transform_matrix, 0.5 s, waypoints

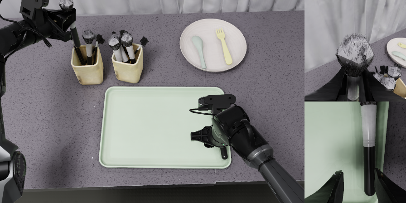R 321 -169 57, 20 -6 -98, 2 -100 6, 36. L 577 223 261, 75 -54 -37, -57 -82 3, 18. Camera 8 -2 857, 47 1 -88, 1 -100 -1
right matrix: 0.980 0.016 0.200 0.321 0.028 -0.998 -0.058 -0.169 0.198 0.062 -0.978 0.057; gripper: 0.036
left matrix: 0.324 -0.571 0.755 0.577 -0.187 -0.820 -0.540 0.223 0.927 0.034 -0.372 0.261; gripper: 0.018

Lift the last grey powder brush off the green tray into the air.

right matrix: 0.977 0.035 0.208 0.327 0.065 -0.988 -0.140 -0.183 0.201 0.150 -0.968 0.051
left matrix: 0.321 -0.573 0.754 0.576 -0.191 -0.819 -0.541 0.223 0.928 0.030 -0.373 0.261; gripper: 0.000
